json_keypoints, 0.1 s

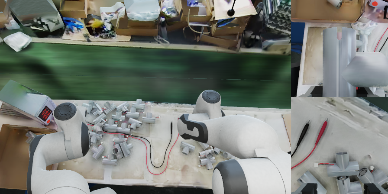R 396 -224 127, -6 -3 -100, 44 -90 0, 51. L 290 314 232, -2 11 -99, 100 2 -2, 32. Camera 57 17 1114, 44 2 -90, 3 -100 -1
{"right": {"points": [403.1, -220.0, 247.1, 380.1, -191.8, 127.4, 411.4, -255.4, 127.4]}, "left": {"points": [292.3, 300.2, 351.3, 315.5, 314.2, 231.6, 263.7, 313.0, 232.6]}}

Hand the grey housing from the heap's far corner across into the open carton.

{"right": {"points": [407.4, -218.6, 236.2, 383.1, -190.4, 116.6, 416.3, -254.3, 116.5]}, "left": {"points": [284.0, 327.7, 337.5, 303.2, 345.2, 218.0, 256.6, 338.9, 218.9]}}
